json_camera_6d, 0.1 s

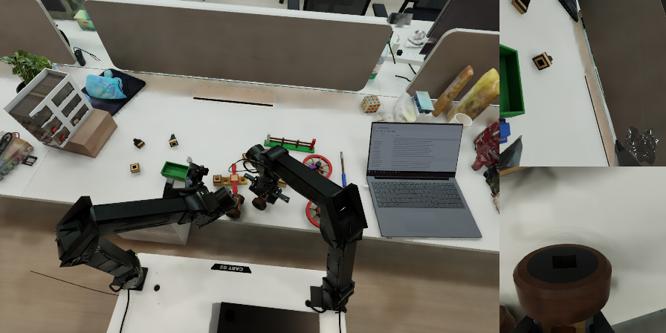R 48 109 919, -5 53 85, 83 49 -26, 31. L -191 18 836, -42 -64 65, 33 -77 -55, 62. Camera 888, 2 -52 -85
{"right": {"position": [0.048, 0.109, 0.919], "rotation": [0.554, -0.691, 0.464, 0.831, 0.491, -0.261], "gripper": 0.031}, "left": {"position": [-0.191, 0.018, 0.836], "rotation": [-0.848, 0.018, -0.530, 0.326, -0.771, -0.547], "gripper": 0.062}}

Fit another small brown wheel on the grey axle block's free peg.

{"right": {"position": [0.051, 0.119, 0.934], "rotation": [0.577, -0.687, 0.442, 0.816, 0.503, -0.283], "gripper": 0.000}, "left": {"position": [-0.189, 0.015, 0.840], "rotation": [-0.841, 0.000, -0.541, 0.346, -0.769, -0.537], "gripper": 0.062}}
